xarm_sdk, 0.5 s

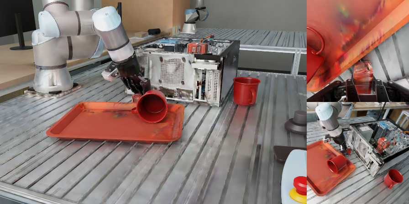R 392 -10 23, 19 38 -91, -90 44 -1, 39. Camera 796 -886 352, -36 87 -34, 92 38 0
arm.set_servo_cartesian([391.7, -10.0, 22.9, -179.5, 25.2, -116.0])
arm.set_gripper_position(374)

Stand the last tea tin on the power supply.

arm.set_servo_cartesian([385.6, -24.0, 101.8, -180.0, 25.2, -125.7])
arm.set_gripper_position(0)
